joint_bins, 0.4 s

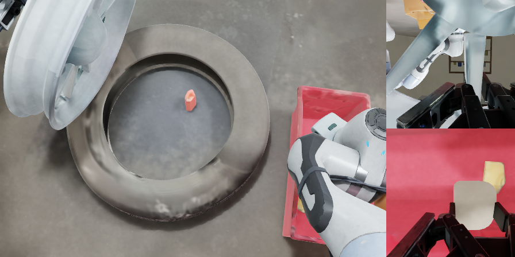R joints 11 4 -17 -133 4 137 -104, 505 -355 153, -2 2 -100, -100 -8 1, 54. L joints 22 35 -2 -66 -71 62 109, 631 256 483, -18 -96 -19, 98 -19 0, 17. Camera 200 -78 1163, 32 7 -94, 22 -98 0

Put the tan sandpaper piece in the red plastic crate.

122 163 138 126 147 165 115 39 128 128 128 128 128 128 128 1
